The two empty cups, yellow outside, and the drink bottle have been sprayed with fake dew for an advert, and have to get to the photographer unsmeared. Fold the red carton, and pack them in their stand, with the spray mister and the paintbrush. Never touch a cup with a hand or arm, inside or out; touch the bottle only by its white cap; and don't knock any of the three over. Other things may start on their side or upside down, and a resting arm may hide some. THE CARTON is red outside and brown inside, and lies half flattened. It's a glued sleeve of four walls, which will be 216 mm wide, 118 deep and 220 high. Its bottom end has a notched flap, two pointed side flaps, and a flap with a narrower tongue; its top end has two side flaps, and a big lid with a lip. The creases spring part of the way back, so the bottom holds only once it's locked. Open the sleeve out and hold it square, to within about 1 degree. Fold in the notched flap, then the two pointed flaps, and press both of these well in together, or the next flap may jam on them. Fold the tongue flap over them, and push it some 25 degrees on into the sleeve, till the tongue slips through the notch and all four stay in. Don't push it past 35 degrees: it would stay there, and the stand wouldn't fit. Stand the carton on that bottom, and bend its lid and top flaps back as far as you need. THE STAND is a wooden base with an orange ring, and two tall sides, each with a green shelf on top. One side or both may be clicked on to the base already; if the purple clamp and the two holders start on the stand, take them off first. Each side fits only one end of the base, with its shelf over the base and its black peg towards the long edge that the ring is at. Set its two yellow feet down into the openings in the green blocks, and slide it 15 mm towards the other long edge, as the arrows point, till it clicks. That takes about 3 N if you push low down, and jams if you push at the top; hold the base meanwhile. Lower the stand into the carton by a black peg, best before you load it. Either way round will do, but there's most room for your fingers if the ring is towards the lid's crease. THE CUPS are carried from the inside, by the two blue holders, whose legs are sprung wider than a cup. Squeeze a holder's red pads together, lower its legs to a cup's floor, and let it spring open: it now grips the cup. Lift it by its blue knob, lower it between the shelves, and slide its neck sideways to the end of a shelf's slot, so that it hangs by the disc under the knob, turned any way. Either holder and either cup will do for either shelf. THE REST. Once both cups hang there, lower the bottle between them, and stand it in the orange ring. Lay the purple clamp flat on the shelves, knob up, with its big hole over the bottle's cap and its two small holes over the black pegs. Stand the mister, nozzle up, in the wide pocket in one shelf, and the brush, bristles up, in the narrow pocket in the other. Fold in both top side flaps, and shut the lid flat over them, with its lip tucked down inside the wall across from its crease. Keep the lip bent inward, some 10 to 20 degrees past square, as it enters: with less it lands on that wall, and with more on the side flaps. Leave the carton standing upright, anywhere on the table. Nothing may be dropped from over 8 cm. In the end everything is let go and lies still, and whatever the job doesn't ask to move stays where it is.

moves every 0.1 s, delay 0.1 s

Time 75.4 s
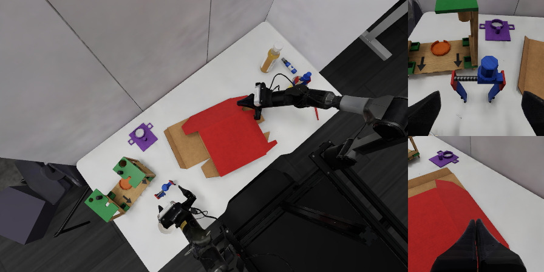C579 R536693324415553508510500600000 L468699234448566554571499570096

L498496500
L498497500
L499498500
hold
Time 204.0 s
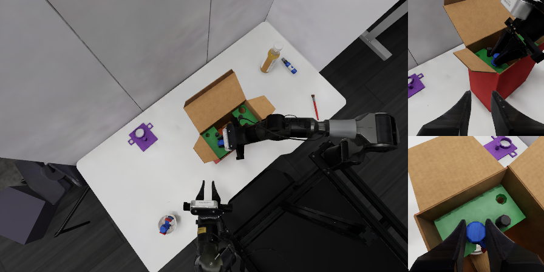C579 R516683282435575492489501599025 L504665247504550586600500495023

hold
hold
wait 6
R501496500 L497503497498498499505
R503491500 L494505495497496498505
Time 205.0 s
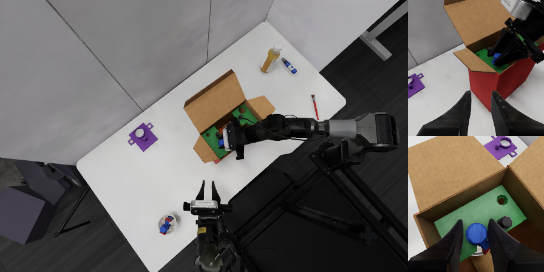C579 R516683282435575492489501599029 L504666247504550586600500495024

R506481500500500499500 L488511489494491496509
R510470500 L482516484491487495507
R512461501 L478519479489483494512
R514458502 L476521476488481494509
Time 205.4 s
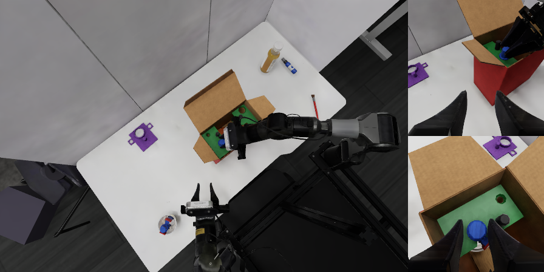C579 R517679282436576492488501599029 L500669245498556583600496505035

R518464510500502500500 L475520474488480494505
R522470519500504500500 L474520472489479494500
R526478528500506500500 L477516473491480495500
R529483535499507501500 L480513475492482496500
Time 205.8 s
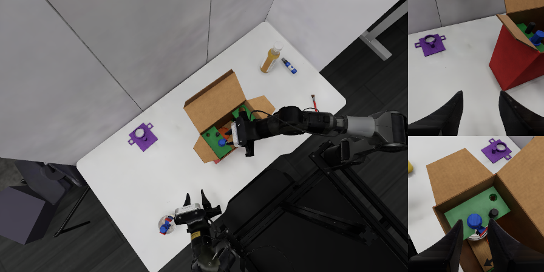C579 R522669285436576493490501600029 L492675237486567573596491527042

R529489533499507501500 L484511478493484497500
R531491531499507500500 L485510478494485498500
R532491529499507501500 L484509477495485499500
R533491529499507501500 L483508477495484499500
